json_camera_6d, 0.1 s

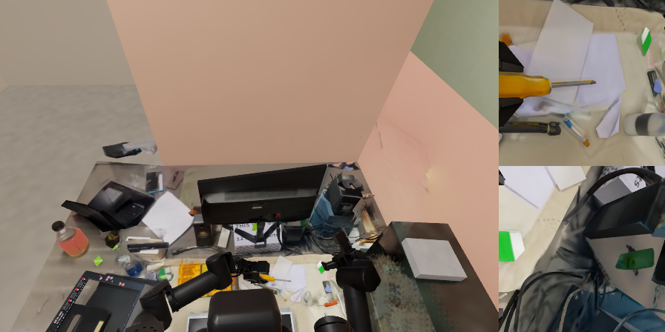R 367 418 1149, -29 22 93, 86 -36 36, 107. L 73 525 1193, 63 52 57, -15 81 -57, 25. Camera 1253, 2 -68 -73
{"right": {"position": [0.367, 0.418, 1.149], "rotation": [-0.415, -0.905, 0.088, 0.861, -0.360, 0.358], "gripper": 0.107}, "left": {"position": [0.073, 0.525, 1.193], "rotation": [0.760, -0.274, -0.590, -0.151, 0.807, -0.570], "gripper": 0.025}}

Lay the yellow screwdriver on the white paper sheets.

{"right": {"position": [0.367, 0.418, 1.149], "rotation": [-0.415, -0.906, 0.087, 0.861, -0.360, 0.358], "gripper": 0.107}, "left": {"position": [0.073, 0.521, 1.189], "rotation": [0.759, -0.277, -0.590, -0.149, 0.807, -0.571], "gripper": 0.000}}
